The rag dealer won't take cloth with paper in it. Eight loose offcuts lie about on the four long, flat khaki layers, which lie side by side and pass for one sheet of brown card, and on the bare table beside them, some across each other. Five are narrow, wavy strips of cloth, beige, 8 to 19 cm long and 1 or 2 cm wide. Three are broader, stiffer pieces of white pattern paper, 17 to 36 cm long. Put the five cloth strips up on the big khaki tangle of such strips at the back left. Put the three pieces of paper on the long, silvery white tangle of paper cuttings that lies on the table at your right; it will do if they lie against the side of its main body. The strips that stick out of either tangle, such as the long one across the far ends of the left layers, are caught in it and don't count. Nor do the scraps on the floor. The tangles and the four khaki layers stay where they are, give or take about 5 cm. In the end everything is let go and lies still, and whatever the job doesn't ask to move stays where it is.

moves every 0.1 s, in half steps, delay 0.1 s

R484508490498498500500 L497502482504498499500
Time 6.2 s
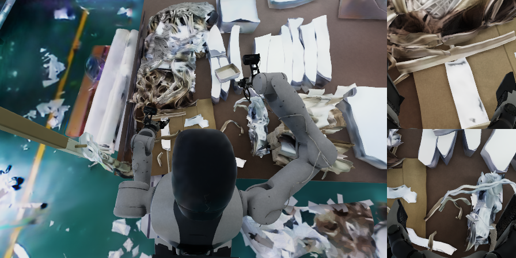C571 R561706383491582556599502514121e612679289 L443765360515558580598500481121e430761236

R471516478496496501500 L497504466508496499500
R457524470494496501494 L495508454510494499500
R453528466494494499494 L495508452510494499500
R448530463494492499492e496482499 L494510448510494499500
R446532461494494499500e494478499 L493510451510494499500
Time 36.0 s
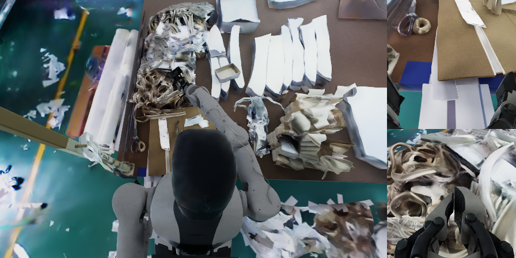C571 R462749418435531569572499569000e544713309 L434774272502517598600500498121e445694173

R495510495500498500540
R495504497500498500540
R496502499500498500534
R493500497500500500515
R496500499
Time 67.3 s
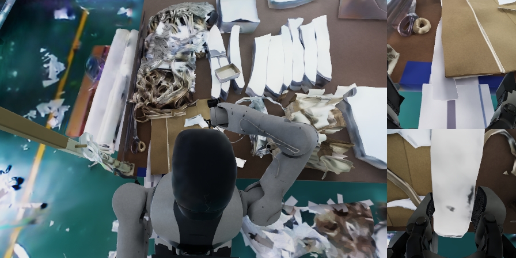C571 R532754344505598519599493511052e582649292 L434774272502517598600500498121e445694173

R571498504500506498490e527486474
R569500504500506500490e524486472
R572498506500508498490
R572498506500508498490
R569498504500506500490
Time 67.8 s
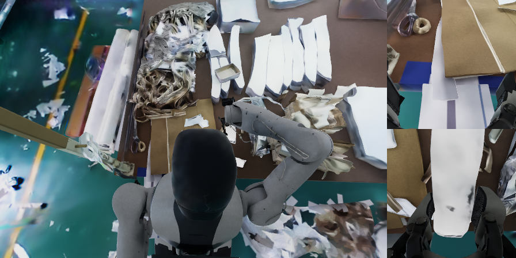C571 R550754345507598519599491506052e590646286 L434774272502517598600500498121e445694173

R571500504500506500490
R571500504500508498490
R571500504500508498490
R570498506500506500490
R572498506500508500490
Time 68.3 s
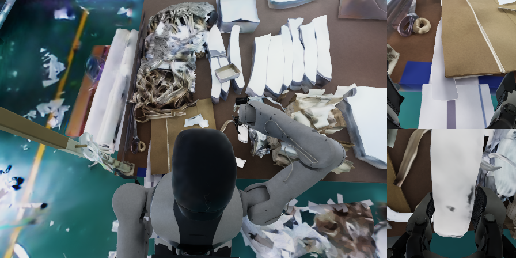C571 R567754346509598518600490500051e597647281 L434774272502517598600500498121e445694173

R572498506500508498490
R572502506500506498490
R570504508500506498490e532516483
R561524505500506500490e533526493
R549542505500506502490
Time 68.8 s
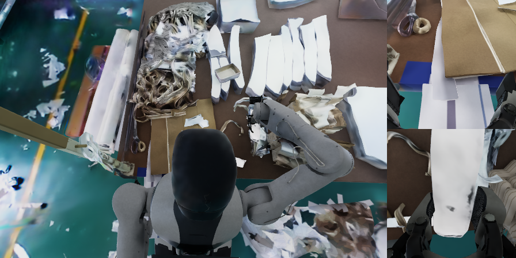C571 R585755347512598517599489495051e603649277 L434774272502517598600500498121e445694173

R530532498
R512532498
R504538501
R504544497
R502530500
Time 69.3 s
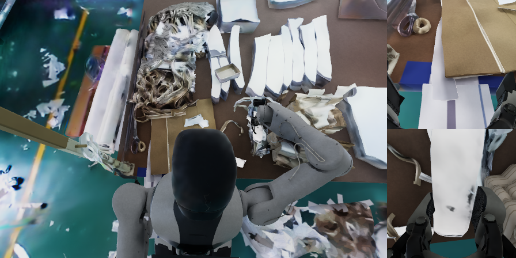C571 R590762348512598517599489493051e606653278 L434774272502517598600500498121e445694173

R500524500
R500520502
R500520500
R500516500
R500516500
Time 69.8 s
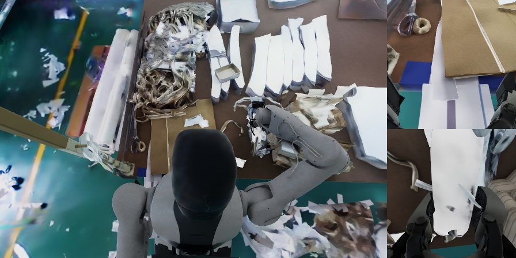C571 R590769347512598517599490493051e607656281 L434774272502517598600500498121e445694173

R500514502
R500514500
R500512500
R500508500500500498520
R500504502500498498520
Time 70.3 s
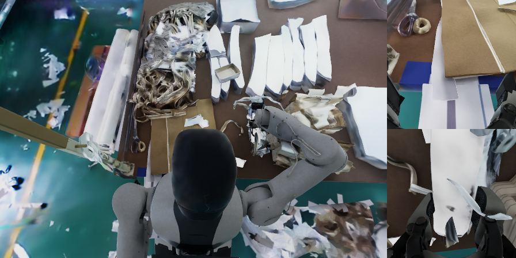C571 R591772347512598517599489492052e607658282 L434774272502517598600500498121e445694173

R498502502500498500517
hold
hold
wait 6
R497472494498500500500
R492446489496502503500
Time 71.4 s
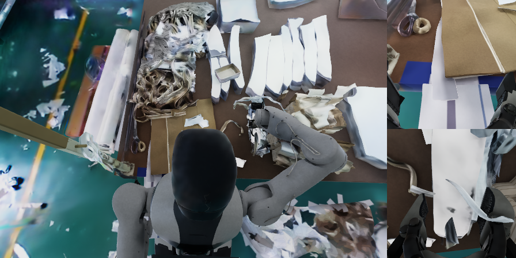C571 R590772347512598516599489493070e607657282 L434774272502517598600500498121e445694173

R484422488496502503500
R481414481494504503500
R474432472494504503500
R466456462
R459486453496500503500
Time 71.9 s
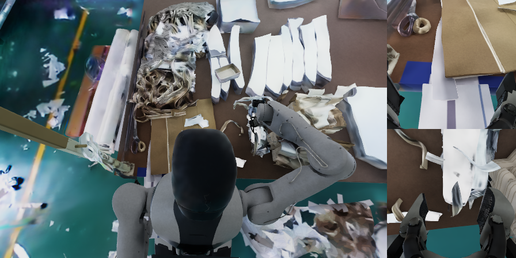C571 R586756341510599511599491491070e606650275 L434774272502517598600500498121e445694173

R456502450494502503500e512504486
R456516448494502503495e515510494
R454522448495502505495
R456524446493502505494
R456524448493502505500
